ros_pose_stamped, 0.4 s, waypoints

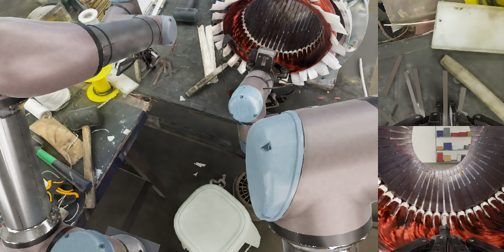R 690 51 88, 89 -8 -45, -10 -99 -2, 0. L 655 491 13, 0 0 -100, 32 95 0, 14. Camera 74 6 758, 42 29 -86, 32 -93 -16
right_pose: {position: {x: 0.6904, y: 0.0506, z: 0.0884}, orientation: {x: 0.849, y: -0.048, z: 0.526, w: 0.019}}
right_gripper: {position: 0.0002}
left_pose: {position: {x: 0.6552, y: 0.4913, z: 0.0128}, orientation: {x: -0.161, y: -0.987, z: 0.001, w: 0.002}}
left_gripper: {position: 0.0137}

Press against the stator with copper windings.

right_pose: {position: {x: 0.7187, y: 0.0480, z: 0.0927}, orientation: {x: 0.847, y: -0.049, z: 0.528, w: 0.019}}
right_gripper: {position: 0.0000}
left_pose: {position: {x: 0.6550, y: 0.4913, z: 0.0128}, orientation: {x: -0.160, y: -0.987, z: 0.001, w: 0.005}}
left_gripper: {position: 0.0136}
